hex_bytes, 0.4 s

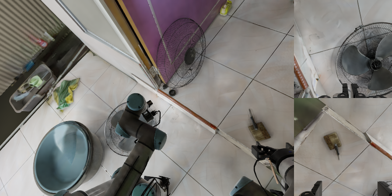R 228 760 87, 4 87 49, -100 -1 9, 88. L -324 931 331, -22 95 20, -83 -7 -56, 8. Camera 1350, -29 88 38, 95 31 0

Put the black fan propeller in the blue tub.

800800800800800800000631A61D5081C9618B5EA9
